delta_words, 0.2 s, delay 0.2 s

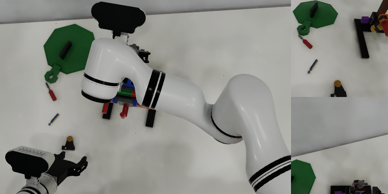R -29 799 357, 11 87 49, 98 -1 -20, 33. L -194 968 124, 20 86 48, 97 -10 -23, 54. Camera 1038, 0 96 29, 100 0 0

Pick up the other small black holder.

R right 0 tipaway 0 open 1 L left 14 down 6 near 1 tipnear 6 ccw 5 tipleft 3 open 1
